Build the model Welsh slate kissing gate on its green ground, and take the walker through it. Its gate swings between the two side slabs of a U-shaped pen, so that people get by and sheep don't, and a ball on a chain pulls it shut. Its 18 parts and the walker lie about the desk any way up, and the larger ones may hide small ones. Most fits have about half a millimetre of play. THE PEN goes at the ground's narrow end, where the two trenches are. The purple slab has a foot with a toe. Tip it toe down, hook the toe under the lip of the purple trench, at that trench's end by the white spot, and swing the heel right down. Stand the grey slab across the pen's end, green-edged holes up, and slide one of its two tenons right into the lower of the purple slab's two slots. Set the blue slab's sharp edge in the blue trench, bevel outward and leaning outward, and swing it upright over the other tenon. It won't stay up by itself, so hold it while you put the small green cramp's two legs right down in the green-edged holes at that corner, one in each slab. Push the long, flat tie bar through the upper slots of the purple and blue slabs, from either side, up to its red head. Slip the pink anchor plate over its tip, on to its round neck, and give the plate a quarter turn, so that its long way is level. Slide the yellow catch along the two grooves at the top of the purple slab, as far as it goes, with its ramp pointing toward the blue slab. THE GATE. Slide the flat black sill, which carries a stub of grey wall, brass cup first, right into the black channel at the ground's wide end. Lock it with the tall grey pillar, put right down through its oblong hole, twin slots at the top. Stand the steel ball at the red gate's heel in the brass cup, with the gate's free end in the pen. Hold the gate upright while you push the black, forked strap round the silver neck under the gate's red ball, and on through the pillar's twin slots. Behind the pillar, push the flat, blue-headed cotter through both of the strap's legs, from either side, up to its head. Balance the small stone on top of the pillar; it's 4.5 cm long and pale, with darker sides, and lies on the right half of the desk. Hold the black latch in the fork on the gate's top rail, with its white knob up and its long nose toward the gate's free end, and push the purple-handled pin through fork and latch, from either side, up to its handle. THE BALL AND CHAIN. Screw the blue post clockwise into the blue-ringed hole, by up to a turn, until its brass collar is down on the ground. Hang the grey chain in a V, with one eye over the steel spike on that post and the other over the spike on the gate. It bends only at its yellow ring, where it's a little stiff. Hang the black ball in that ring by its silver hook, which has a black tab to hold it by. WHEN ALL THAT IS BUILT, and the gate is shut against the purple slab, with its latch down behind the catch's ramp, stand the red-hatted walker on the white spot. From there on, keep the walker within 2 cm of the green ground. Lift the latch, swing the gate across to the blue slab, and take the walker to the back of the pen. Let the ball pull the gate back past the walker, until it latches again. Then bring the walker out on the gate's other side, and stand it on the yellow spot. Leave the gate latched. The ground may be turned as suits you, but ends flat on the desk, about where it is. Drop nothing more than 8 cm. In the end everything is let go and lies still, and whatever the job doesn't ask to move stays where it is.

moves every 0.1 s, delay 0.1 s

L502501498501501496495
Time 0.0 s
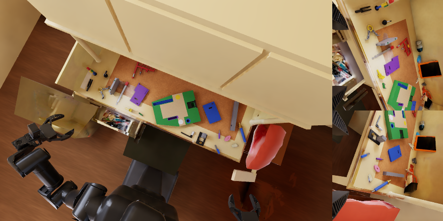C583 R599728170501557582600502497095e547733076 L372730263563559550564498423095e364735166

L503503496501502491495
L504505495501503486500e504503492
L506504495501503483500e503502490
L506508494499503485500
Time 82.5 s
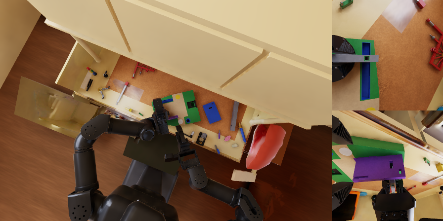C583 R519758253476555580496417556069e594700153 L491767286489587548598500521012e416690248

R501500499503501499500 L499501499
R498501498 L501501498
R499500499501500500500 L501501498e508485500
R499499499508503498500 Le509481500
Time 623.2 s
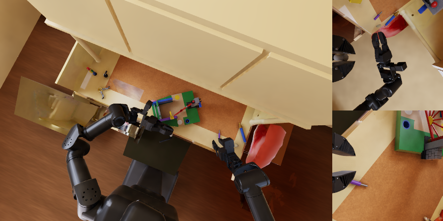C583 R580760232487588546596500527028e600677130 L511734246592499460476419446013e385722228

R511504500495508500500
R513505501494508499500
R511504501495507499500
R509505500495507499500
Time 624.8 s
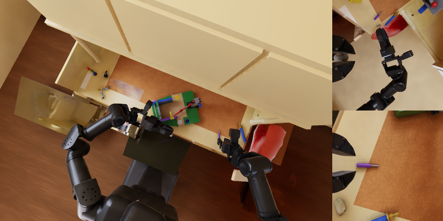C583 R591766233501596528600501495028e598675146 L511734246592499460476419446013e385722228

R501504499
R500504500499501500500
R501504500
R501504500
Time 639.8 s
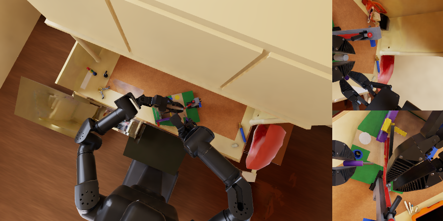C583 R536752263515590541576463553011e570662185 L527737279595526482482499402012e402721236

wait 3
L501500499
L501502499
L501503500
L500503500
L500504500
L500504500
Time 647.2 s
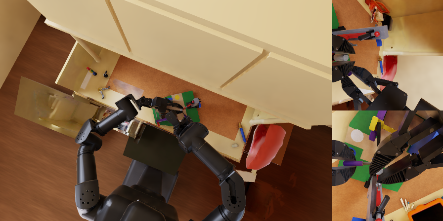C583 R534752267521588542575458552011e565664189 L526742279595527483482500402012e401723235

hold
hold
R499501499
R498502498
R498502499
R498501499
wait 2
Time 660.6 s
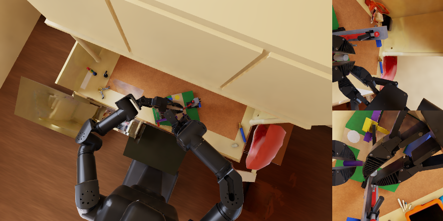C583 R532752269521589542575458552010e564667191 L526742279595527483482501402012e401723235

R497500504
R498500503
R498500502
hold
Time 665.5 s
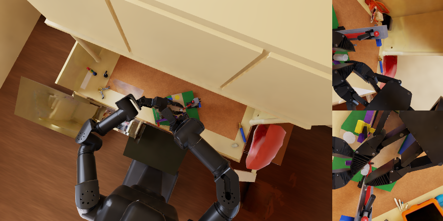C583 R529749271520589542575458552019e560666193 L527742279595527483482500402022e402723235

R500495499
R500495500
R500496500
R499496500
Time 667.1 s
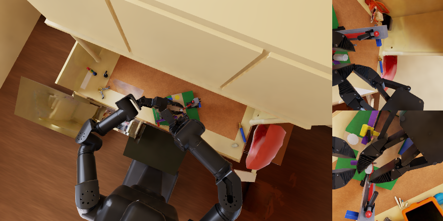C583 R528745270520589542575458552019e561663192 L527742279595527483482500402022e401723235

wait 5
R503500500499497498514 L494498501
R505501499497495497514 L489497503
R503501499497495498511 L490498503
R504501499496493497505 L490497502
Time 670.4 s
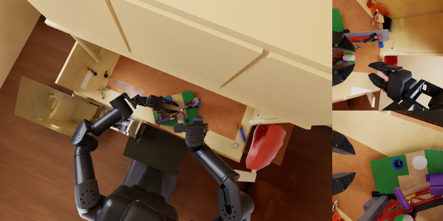C583 R556753261531593518493484598033e564650184 L519740280595527483482500402022e396721234

R514502496497494497500e509504495
R514506493495494497500
R515506493495493497500
R512503497497495498500
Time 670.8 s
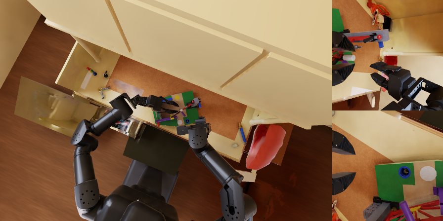C583 R561754259533593516483489598033e566650183 L519740280595527483482500402022e396721234

R513502497497496497500
R514502497497495497500
R516503496496494497500e508504496
R517503495496494496500e509505496
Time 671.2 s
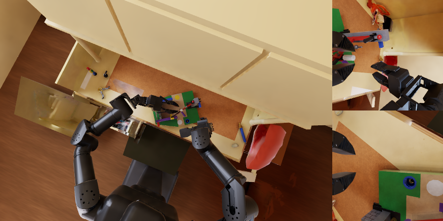C583 R566755258535592515474494597033e567650182 L519740280595527483482500402022e396721234

R512504496497496498500
R511504496497495498500
R515504495496494497500
R517504494496494496500
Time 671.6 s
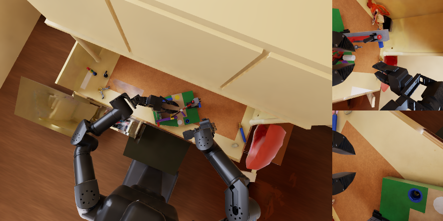C583 R570756257537592514466500594033e569651180 L519740280595527483482500402022e396721234

R517503496496494496500
R513502497497495497500
R514502497497496497500
R515502496496494497500
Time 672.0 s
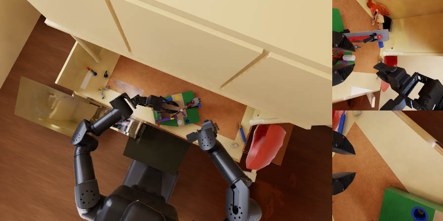C583 R575757255540591512458506591033e570651180 L519740280595527483482500402022e396721234

R517503495496494497500e506504496
R517503495496494497500e507504496
R513504496497496498500
R513503496497495497500
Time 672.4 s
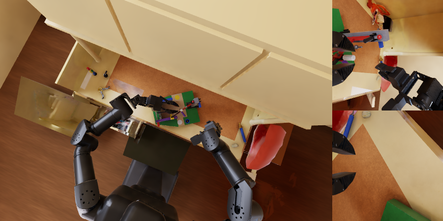C583 R581758254543590511450513586033e572652179 L519740280595527483482500402022e396721234

R515504495496494496500
R516504495496494496500
R515503496496493497500
R511503496497495498500
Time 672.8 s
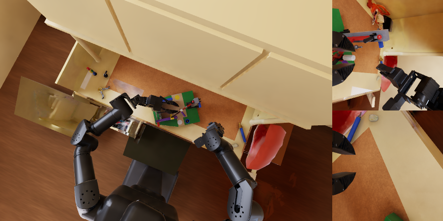C583 R586760252546588511443520580033e572652179 L519740280595527483482500402022e396721234

R513502497497495497500
R514502496496493496500
R516502496496493496500
R515503496496493496500
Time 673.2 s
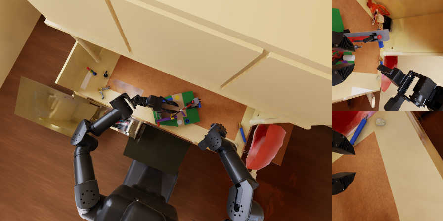C583 R591761250548587511437526573033e572652179 L519740280595527483482500402022e396721234

R511501498497496497500
R510502497497496498500
R513503496496493497500
R516504494495492496500
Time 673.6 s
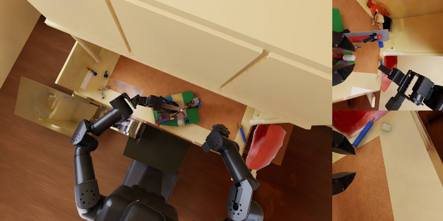C583 R595761249550586511432532566033e572652179 L519740280595527483482500402022e396721234

R515504496496493496500
R514504496495493496500e503505500
R514504495494492496500e503506500
R515504495495492496500
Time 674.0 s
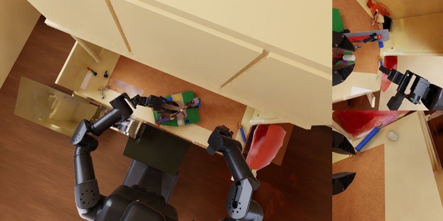C583 R601762247554583511427540555033e572653180 L519740280595527483482500402022e396721234

R513503496496494496500
R513504495496493496500
R513504495495491496500
R515505493494491495500
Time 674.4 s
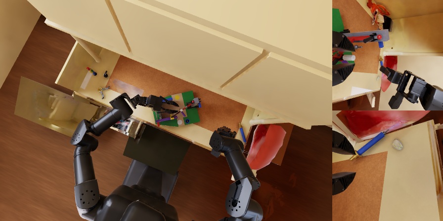C583 R606763246557581513423547544033e572654180 L519740280595527483482500402022e396721234

R510503497496494497500
R510503496495494497500
R513503496494490495500
R513505495494490495500e503506500
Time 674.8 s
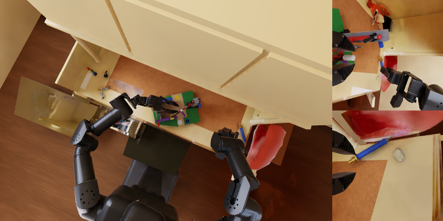C583 R610764245560579514422554532033e571655181 L519740280595527483482500402022e396721234

R511505495494491495500e504506500
R510505496494491496500
R510504497494491496500
R508503497496495497500
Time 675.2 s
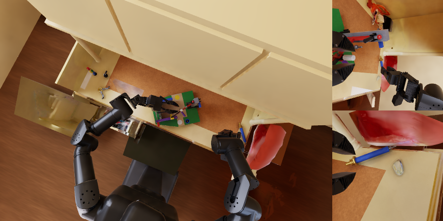C583 R614766244563576516422561515033e572656181 L519740280595527483482500402022e396721234

R507503497496494497500
R508503498496492496500
R507505497495492496500e503505500
R505505497495493497500e504506499
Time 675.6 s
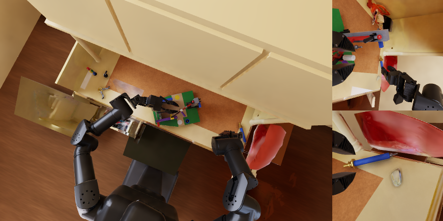C583 R618766243565574519424565504033e571656182 L519740280595527483482500402022e396721234

R504505498496495498500
R505503499497495497500
R506503499497495497500
R505504498497495498500
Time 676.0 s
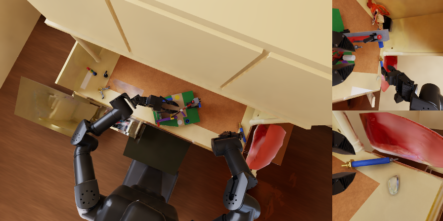C583 R620767243566572520427568495033e572658182 L519740280595527483482500402022e396721234

R504504498497496498500
R503504498497497498500
R502503498498498499500e505505498
R503502499e506505496
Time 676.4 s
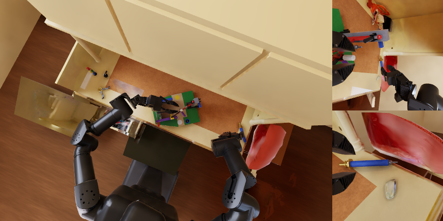C583 R621768243567572521429569488033e571658183 L519740280595527483482500402022e396721234

R503503500
R503503500500499499500
R503503499
R503503499
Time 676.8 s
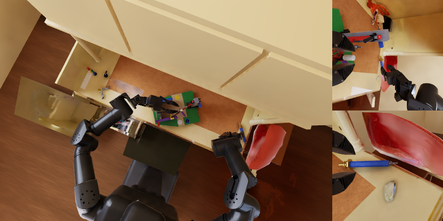C583 R621769243567571522429570488033e573660182 L519740280595527483482500402022e396721234

R503503499499499500500
R504503499
R504502499
R504503499
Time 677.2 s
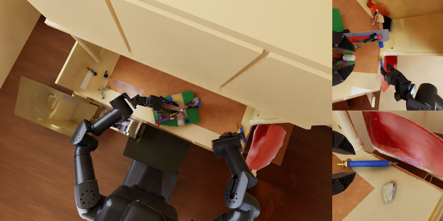C583 R622770243566571522430570486033e573660182 L519740280595527483482500402022e396721234

R504503500499499499500
R504503499
R503502499e504505498
R502501500e504504498
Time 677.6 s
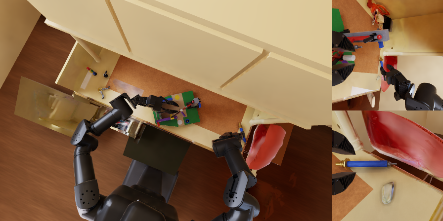C583 R623770243567571522430570485033e573661182 L519740280595527483482500402022e396721234

R502501500
hold
R502501499
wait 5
R503504501
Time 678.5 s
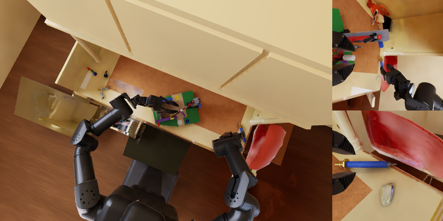C583 R624771243567571522430570485033e574662182 L519740280595527483482500402022e396721234

R506507501
R506508502
R506507502
R506506502
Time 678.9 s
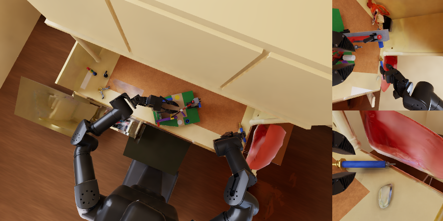C583 R626773243567571522430570485033e574664182 L519740280595527483482500402022e396721234

R504504502499500499500
R503504502
R502504502
R503505502
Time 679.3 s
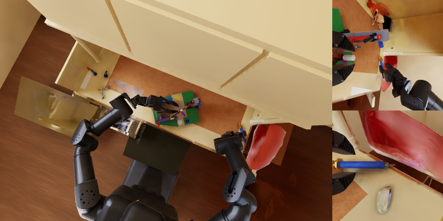C583 R628775244567571521431570485033e574666183 L519740280595527483482500402022e396721234

R503504503
R502503502
R502503502
R502503502
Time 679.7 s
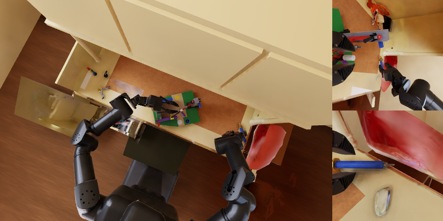C583 R629776244567571521431570485033e574668184 L519740280595527483482500402022e396721234

R502502502
R501502502
R500501502e503505498
R500502501e503505498
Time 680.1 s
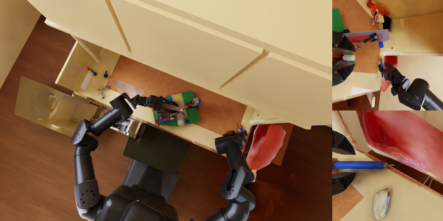C583 R630777244567571521431571485033e574669184 L519740280595527483482500402022e396721234

R500502501
R501502501
R501502502
R501502502
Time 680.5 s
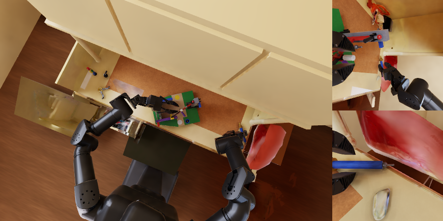C583 R631778244568571521431571485033e574670184 L519740280595527483482500402022e396721234

R500502502
R500503502
R500504501
R499504500
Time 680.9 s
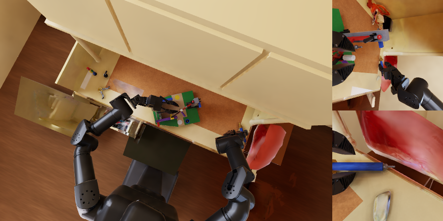C583 R632778245568570521431571485033e574671184 L519740280595527483482500402022e396721234

R499505500
R498505499499500501466
R497505498499500501466
R498503499500500500476
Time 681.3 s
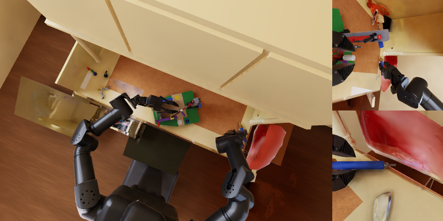C583 R632779245568571521431571485020e574672184 L519740280595527483482500402022e396721234

R498501500500500500485
R498501500500500501485
R498501500500500501485
hold
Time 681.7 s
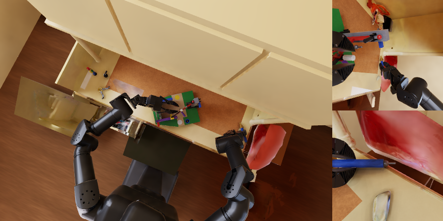C583 R632779245568570521431571485016e574672184 L519740280595527483482500402022e396721234

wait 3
R499495500
R499489500
R502489500
R505485502
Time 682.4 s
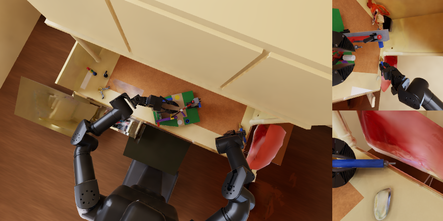C583 R631778245566572521430569485016e574670184 L519740280595527483482500402022e396721234

R504483501
R505480501
R505485501
R505485501
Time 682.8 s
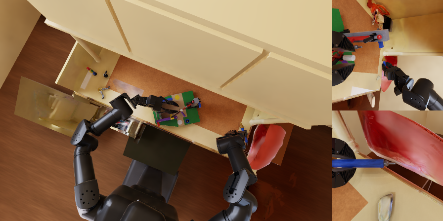C583 R631773245566572521430569485016e574666183 L519740280595527483482500402022e396721234

R504483500
R505486501
R505492501
R505496500
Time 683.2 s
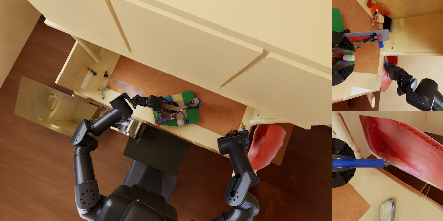C583 R631769245566572521430569485016e575664182 L519740280595527483482500402022e396721234

R505495500
R504495501
R503496501
R502498501
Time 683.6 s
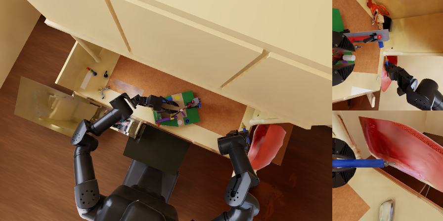C583 R631769245567572521430570485016e575664182 L519740280595527483482500402022e396721234

R502498501
R501499501
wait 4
R498496496499502500490 L496500501
R497492492499503501490 L492500503
R495489493499503501490 L490499505
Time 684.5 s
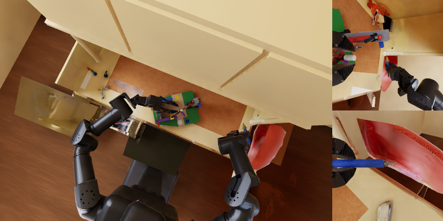C583 R632767244567571519430570486016e575663182 L518740281595527483482500402022e396721234

R495492493 L492499504
R495492493500501501490 L493500504
R494491491 L493500503
R494490491499501501490 L493500504
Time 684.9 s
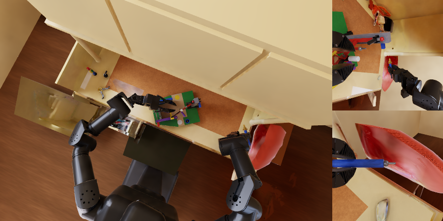C583 R630763241568572517429570487016e575659180 L515740282595527483482500402022e394720234

R494491491 L493500504
R495490491500501501490 L492500504
R494490489 L492500504
R495491490499501501490 L493500504
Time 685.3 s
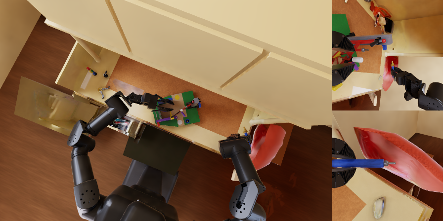C583 R628759237567572516429569488016e576655177 L512740283595527483482500402022e393720233

R495491490 L495500503
R494490490 L496500503
R494490490 L496500502
R494491490 L496500502
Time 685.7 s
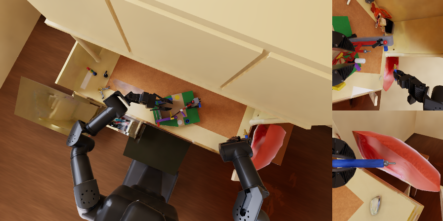C583 R627755233567573515428568488016e576651173 L510740285595527483482500402022e392720233

R495491490 L496499502
R495491489 L496499502
R495490490 L496500502
R496494493 L497500502
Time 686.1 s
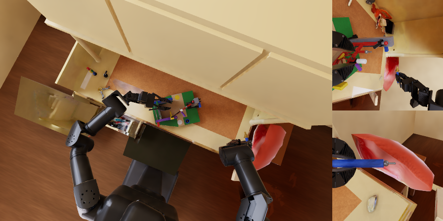C583 R625750229567573514428568488016e577647169 L509740285595527483482500402022e391719233

R496495494500499500490
R496494492
R496493492501499500490
R496493493
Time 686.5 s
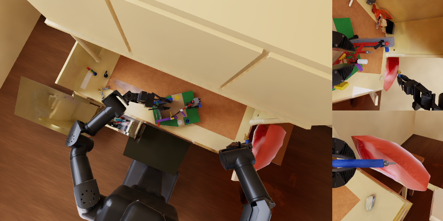C583 R624748227567573515429569487016e578644166 L508740285595527483482500402022e391719233

R496495494500499500490
R496495495
R497496494500499500490
R497496495
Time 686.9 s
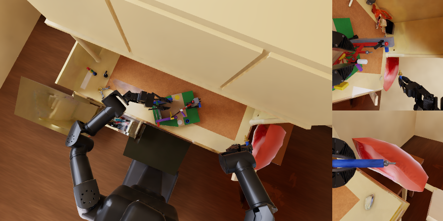C583 R623745225567572516429569487016e578642163 L508740286595527483482500402022e391719233

R497497495
R497497496
R498498496500499501490
R498498497
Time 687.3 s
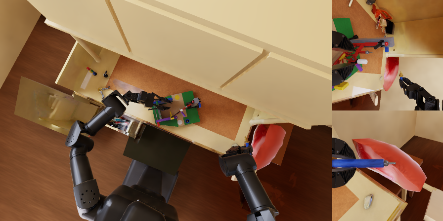C583 R622743223567572517429569487016e579641160 L508740286595527483482500402022e391719233

R498498496
R498498497500499500490
R498499497
R498499498
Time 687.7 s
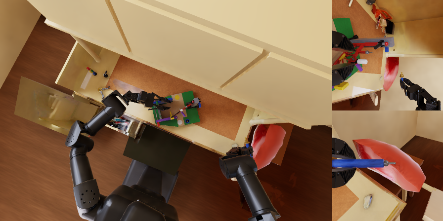C583 R622742222567572518429569486016e579640159 L508740286595527483482500402022e391719233

R498499498501499500490
R498499497
R498499497
R498498499500499500490
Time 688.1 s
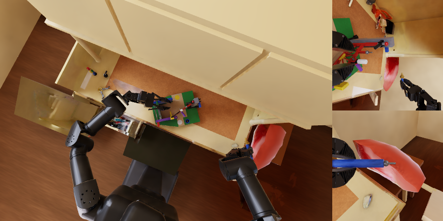C583 R621742221567572519430570486016e580640157 L508740286595527483482500402022e391719233

R498499498
R498499497
R499499497500499499490
R499499498
